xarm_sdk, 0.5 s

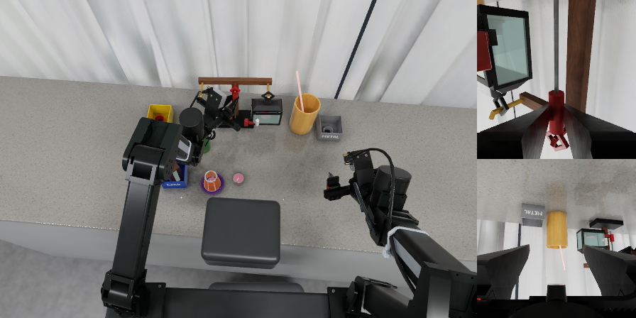R 315 -257 184, 75 17 -64, -22 98 0, 72. L 576 38 158, 77 -64 -1, 64 77 0, 15. Camera -17 17 920, 45 1 -89, 2 -100 0
right.set_servo_cartesian([315.4, -256.8, 184.0, 179.8, 50.3, -167.7])
right.set_gripper_position(721)
left.set_servo_cartesian([576.0, 37.9, 158.1, -143.5, 89.6, 176.5])
left.set_gripper_position(150)

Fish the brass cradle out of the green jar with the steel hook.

right.set_servo_cartesian([315.4, -256.9, 184.0, 179.8, 50.3, -167.7])
right.set_gripper_position(730)
left.set_servo_cartesian([553.4, 37.8, 160.5, -36.3, 89.9, -76.1])
left.set_gripper_position(0)
